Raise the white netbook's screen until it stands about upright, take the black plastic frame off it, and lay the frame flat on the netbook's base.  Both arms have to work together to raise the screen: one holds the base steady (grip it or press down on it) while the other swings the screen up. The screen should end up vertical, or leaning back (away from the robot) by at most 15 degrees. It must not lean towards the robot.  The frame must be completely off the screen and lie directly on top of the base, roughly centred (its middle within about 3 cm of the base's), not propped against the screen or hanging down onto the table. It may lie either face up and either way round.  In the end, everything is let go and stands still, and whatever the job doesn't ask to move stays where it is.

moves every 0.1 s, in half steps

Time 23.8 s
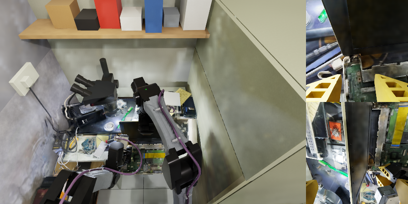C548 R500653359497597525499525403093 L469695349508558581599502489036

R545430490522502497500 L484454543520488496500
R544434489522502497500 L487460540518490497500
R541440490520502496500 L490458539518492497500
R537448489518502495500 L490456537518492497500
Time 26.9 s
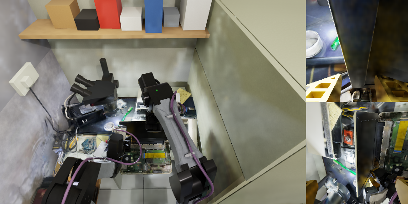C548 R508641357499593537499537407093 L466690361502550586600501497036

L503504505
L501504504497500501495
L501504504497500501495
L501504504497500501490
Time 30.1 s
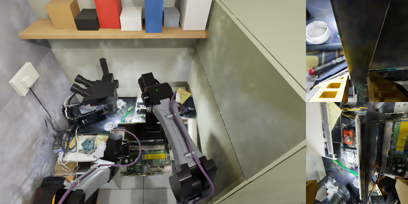C548 R508641357499593537499537407093 L465685352501560580600502498018

L504496495
L502502494
L499506496
L499504496
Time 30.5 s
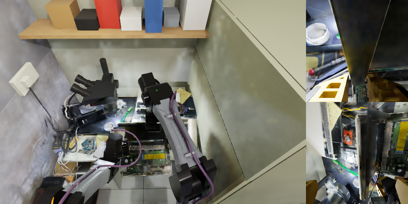C548 R507641357499593537499537407093 L466684352501560580600502498018

L499504497
L499504497
L499504497
L499504497
L499504497
L499504497
L499504497
L497506476485498499500
L496510454475498500500
L496512440464498501500
L500512437458498501500
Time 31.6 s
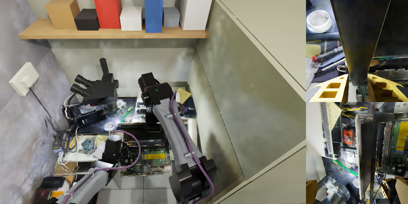C548 R507641357499593537499537407093 L465685345500568574600501499018

L501512439453498502500
L501512437451498501500
L502516435449500500500
L503518434446500499500
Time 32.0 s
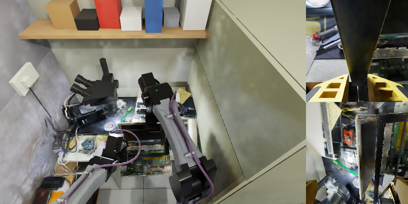C548 R507641357499593537499537407093 L464686338498582558600502501018

L505518432444500498500
L506520430441500500500
L505528426437500500500
L505532422434500502500
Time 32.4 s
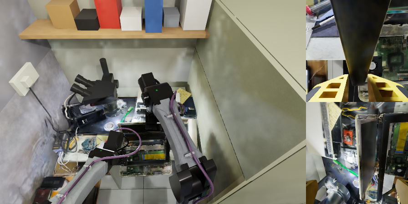C548 R507641357499593537499537407093 L465688331498593537600501501018

L506530424433500499500
L506528428433500499500
L505526439435500500500
L503526446435500498500
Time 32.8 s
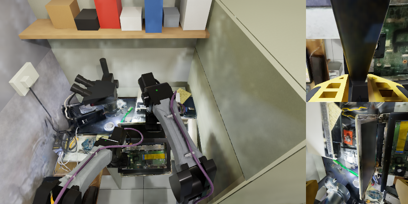C548 R507641357499593537499537407093 L466692325498599511600501501018

L502522456437498499500
L500520462437498499500
L499520466442500498500
L499520466444500498500
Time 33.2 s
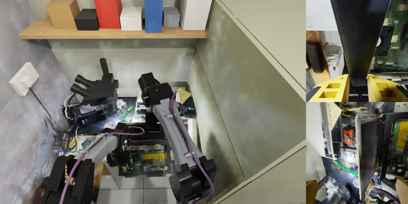C548 R507641357499593537499537407093 L466696324499599488600501503018

L496522467448502498500
L495524469452504499500
L495520469463506498500
L495518471471506499500
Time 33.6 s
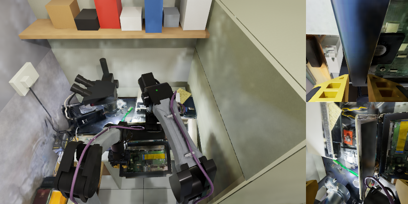C548 R507641357499593537499537407093 L467700325501597476600501505018

L495510471477506501500
L494508473477506501500
L494506473479506501516
L494506475479506501516
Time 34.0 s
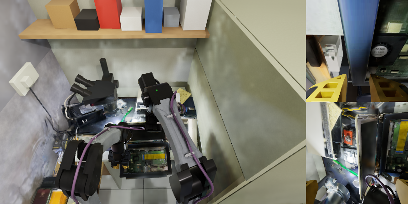C548 R507641357499593537499537407093 L467700324501597475600500505028

L494504475479506500510
L494504475479506500500
L494500475481504500500
L495496477485502499500
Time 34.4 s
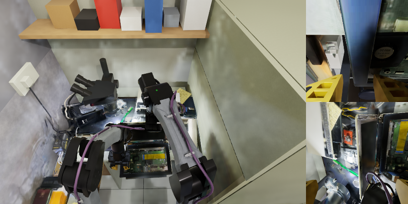C548 R507641357499593537499537407093 L466702323500595469600501502033

L497480482491502501500
L499468489494500500500
L498450493500500500500
L496438494506500500500
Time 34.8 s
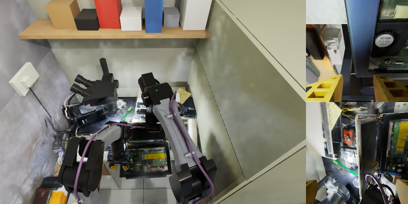C548 R507641357499593537499537407093 L466698322499594466600501502033

L486420491517500499500
L477402493529500501500
L468386494540500500500
L460380493546502502500
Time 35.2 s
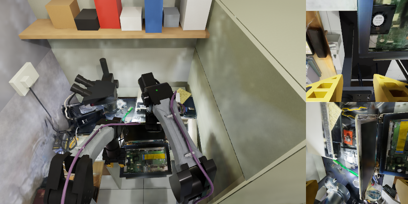C548 R507641357499593537499537407093 L463684321502598479600498502033

L468416496534502505500
L478454497519502506500
L487486500508502507500
L491496503504502506500
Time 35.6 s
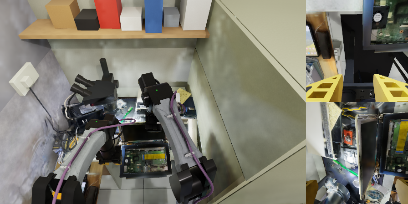C548 R507641357499593537499537407093 L461676319502599488600498502033

L492496506506502506500
L492496506506500506500
L494496506507500504500
L496496505505500504500
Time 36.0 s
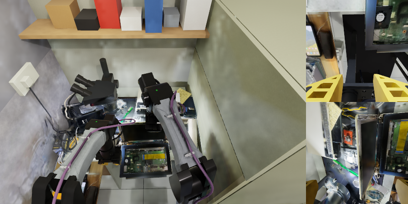C548 R507641357499593537499537407093 L460676319500599488600500501033

L498496506506500502500
L499496504
L501496504
L501498504
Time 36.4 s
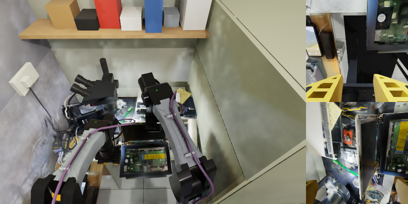C548 R507641357499593537499537407093 L460676320499599489600501501033

L501500504
L501502504
L503502505
L503502505
hold
